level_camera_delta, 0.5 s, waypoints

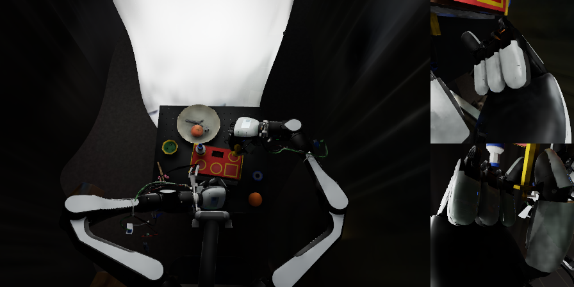R 89 1038 373, -50 52 -69, 83 6 -56, 10, tips 41 89 66, 43 56 73, 23 76 1, 39 72 -12, 53 71 -25. L 1 1114 254, 5 97 25, 99 -1 -16, 36, tips 33 -103 76, 36 -45 84, 15 -76 10, 30 -76 -4, 44 -76 -15. Camera 1184, 1 93 37, 100 -1 0

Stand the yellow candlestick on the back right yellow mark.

R496530498497495495490t500500500 L498500502499499501506t500501500i500499500
